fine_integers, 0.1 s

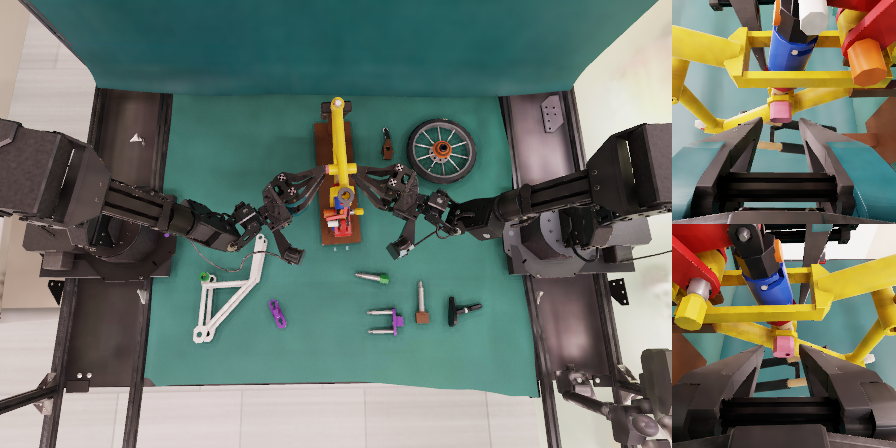R 94 -29 163, 44 90 -1, 0 1 100, 31. L 90 44 165, 58 -82 2, 5 1 -100, 32. Camera -150 25 793, 22 -2 -97, 0 -100 2
9385,-2887,16348,4531,19797,19539,3081,8977,4393,16498,-5384,18465,-18510,3165

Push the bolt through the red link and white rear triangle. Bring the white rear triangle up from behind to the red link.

8060,-5865,17351,5190,19522,19932,3148,6514,6569,17731,-5107,18188,-18741,3174
